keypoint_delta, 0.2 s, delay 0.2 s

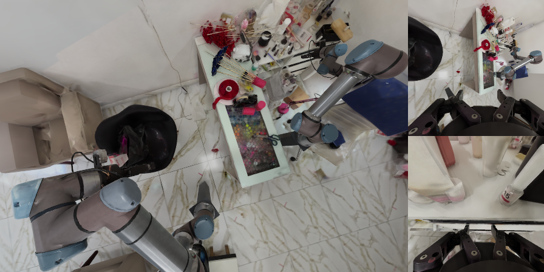R 882 1177 823, -15 87 47, 95 0 30, 60. L -221 580 -62, 56 82 14, 80 -58 19, 88. Camera 1114, 0 99 10, 100 0 0

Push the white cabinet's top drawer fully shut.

R506485482495500499504500502 L500500500496503499504497501
